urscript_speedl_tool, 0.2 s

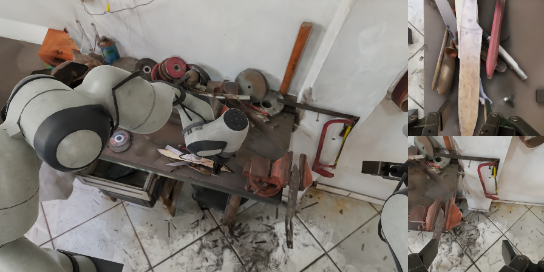R 413 564 267, 9 88 47, 98 -1 -19, 88. L 50 932 472, -10 99 14, 26 -11 96, 49. Camera 957, 0 84 54, 100 0 0

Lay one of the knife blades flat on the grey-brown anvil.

speedl(in_tool([0.000, 0.000, 0.000, 0.00, 0.00, 0.00]), a=5) # right
rq_move(0) # right
speedl(in_tool([0.001, 0.000, -0.002, 0.00, 0.00, 0.00]), a=5) # left
rq_move(110) # left
